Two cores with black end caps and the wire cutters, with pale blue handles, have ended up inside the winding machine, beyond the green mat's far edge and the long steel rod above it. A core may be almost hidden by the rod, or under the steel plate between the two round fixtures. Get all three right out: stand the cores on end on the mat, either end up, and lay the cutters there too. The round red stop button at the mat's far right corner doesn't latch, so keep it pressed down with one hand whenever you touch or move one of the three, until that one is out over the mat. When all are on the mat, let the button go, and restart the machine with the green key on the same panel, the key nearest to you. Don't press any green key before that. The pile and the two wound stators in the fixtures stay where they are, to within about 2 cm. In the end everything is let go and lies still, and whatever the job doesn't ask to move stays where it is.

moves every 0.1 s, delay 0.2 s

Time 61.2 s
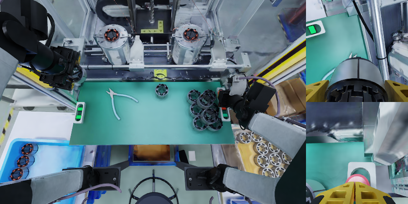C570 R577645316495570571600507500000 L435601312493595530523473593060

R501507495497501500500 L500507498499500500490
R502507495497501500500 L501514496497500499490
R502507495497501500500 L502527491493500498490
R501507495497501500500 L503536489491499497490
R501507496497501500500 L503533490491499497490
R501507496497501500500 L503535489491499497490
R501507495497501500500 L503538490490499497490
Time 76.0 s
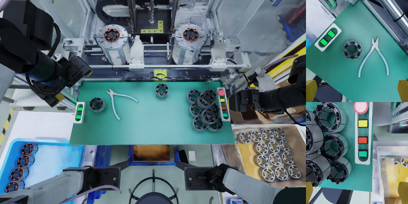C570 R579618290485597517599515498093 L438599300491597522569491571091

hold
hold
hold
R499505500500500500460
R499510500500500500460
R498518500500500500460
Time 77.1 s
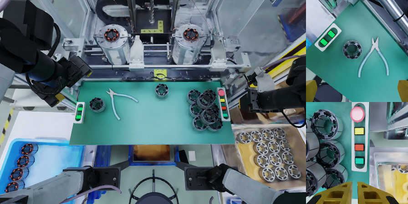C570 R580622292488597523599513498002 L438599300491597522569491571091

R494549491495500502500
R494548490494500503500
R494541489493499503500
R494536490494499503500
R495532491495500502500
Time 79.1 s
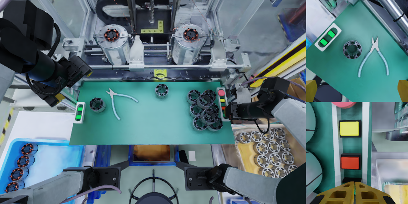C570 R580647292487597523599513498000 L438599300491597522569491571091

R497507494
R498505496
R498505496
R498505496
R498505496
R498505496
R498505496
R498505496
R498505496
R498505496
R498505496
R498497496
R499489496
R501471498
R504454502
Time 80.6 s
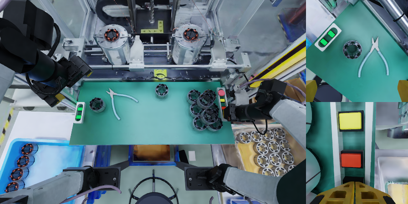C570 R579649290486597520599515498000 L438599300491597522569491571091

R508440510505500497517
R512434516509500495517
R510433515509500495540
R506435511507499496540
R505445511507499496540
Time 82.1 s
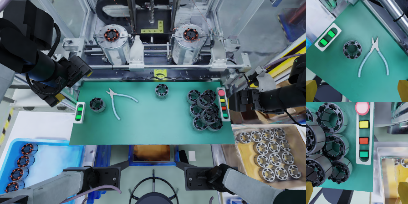C570 R579617290485597518599516498093 L438599300491597522569491571091

hold
hold
hold
hold
hold
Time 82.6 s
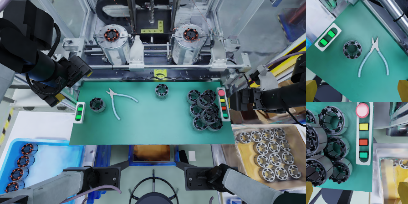C570 R579616290486597519599515499093 L438599300491597522569491571091

hold
hold
hold
hold
hold
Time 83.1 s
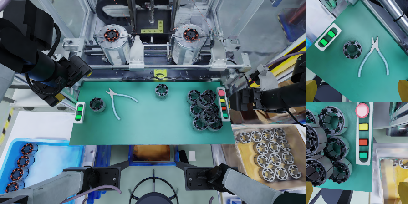C570 R579616290486597519599515498093 L438599300491597522569491571091

hold
hold
hold
hold
hold
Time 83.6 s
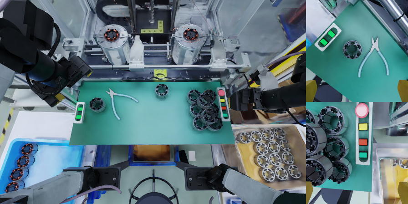C570 R579616290486597519599515498093 L438599300491597522569491571091

done
